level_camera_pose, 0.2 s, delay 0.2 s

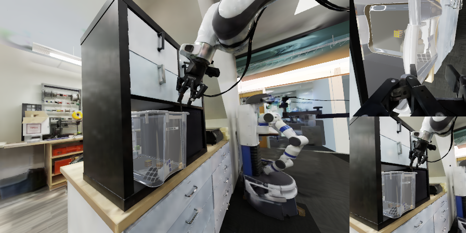R 45 -79 471, -38 88 29, 70 48 -54, 46. Camera 243, 0 -4 100, 100 6 0
R511480368462588529570548446046

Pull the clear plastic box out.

R508479369461588527572547449045
